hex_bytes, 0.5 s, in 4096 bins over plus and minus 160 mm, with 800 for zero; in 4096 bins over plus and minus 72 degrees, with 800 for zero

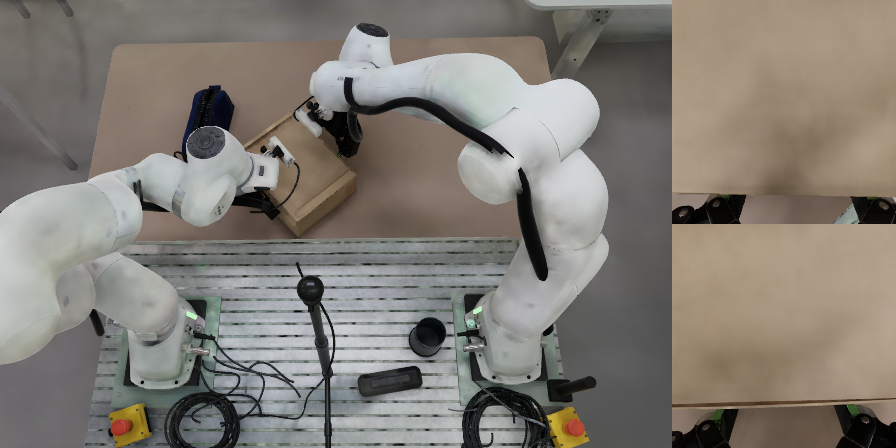R -47 1139 680, -31 91 -29, -67 1 74, 87. L -198 1138 544, 14 98 13, 67 0 -74, 88. Camera 1174, -2 92 39, 100 2 0

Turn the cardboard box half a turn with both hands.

74167B7A96EC775A9E0009D15568637358EFAC0008
